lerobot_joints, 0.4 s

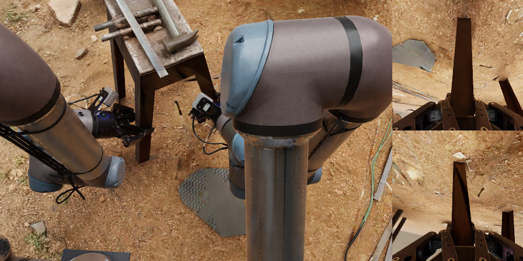R joints 97 -40 135 -239 -77 -20, 531 1 -242, 76 32 -57, -49 86 -16, 39. L joints 87 -50 143 -213 -135 45, 426 179 -231, 31 -73 -61, 88 46 -10, 39. Camera 80 3 529, 40 4 -92, 5 -100 -2
{"right_j1.pos": 96.9, "right_j2.pos": -40.0, "right_j3.pos": 135.1, "right_j4.pos": -238.9, "right_j5.pos": -76.8, "right_j6.pos": -20.2, "right_grip.pos": 44, "left_j1.pos": 86.9, "left_j2.pos": -50.1, "left_j3.pos": 143.4, "left_j4.pos": -212.9, "left_j5.pos": -134.8, "left_j6.pos": 44.8, "left_grip.pos": 45}

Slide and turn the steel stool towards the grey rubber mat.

{"right_j1.pos": 92.4, "right_j2.pos": -41.6, "right_j3.pos": 135.7, "right_j4.pos": -237.9, "right_j5.pos": -70.6, "right_j6.pos": -25.1, "right_grip.pos": 0, "left_j1.pos": 81.4, "left_j2.pos": -48.4, "left_j3.pos": 145.9, "left_j4.pos": -225.2, "left_j5.pos": -130.4, "left_j6.pos": 34.6, "left_grip.pos": 0}
